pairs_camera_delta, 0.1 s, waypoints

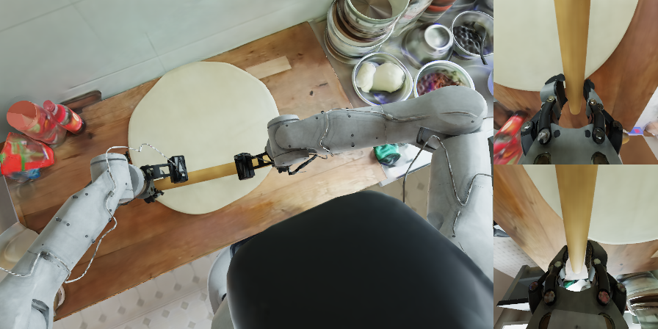R 86 -18 967, -3 14 99, -24 -96 13, 32. L -255 60 947, 14 11 98, 23 96 -14, 32. Camera 1023, 0 -19 -98

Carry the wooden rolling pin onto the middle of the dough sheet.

R: position x=-20 y=-69 z=+13 rotation rx=+1.0 ry=-0.2 rz=-0.3 grip=-32 | L: position x=-20 y=-39 z=+8 rotation rx=+1.1 ry=-0.4 rz=-0.9 grip=-32
